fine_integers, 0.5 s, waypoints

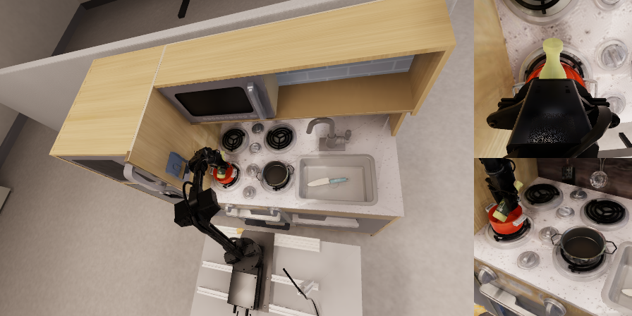R 301 151 147, 12 0 -99, -14 -99 -2, 31. Camera 5 -249 940, 36 37 -86, 16 -93 -33
30064,15142,14708,-31199,2157,-1935,3118

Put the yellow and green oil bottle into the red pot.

29472,14983,12522,-31247,2172,-1833,4344
